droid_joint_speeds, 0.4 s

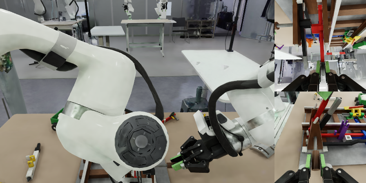R joints 27 -12 -16 -154 74 122 -135, 363 -146 85, -4 86 -50, 100 5 1, 17. L joints -54 -8 -9 -135 69 129 70, 378 -19 174, 79 5 -62, -6 100 0, 8. Camera -108 -34 557, 90 1 -43, 1 -100 -1

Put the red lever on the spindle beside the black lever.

[0.00, 0.00, 0.00, 0.00, 0.00, 0.00, 0.00, 0.99, 0.00, 0.02, 0.00, 0.00, 0.02, 0.01, -0.02, 1.00]
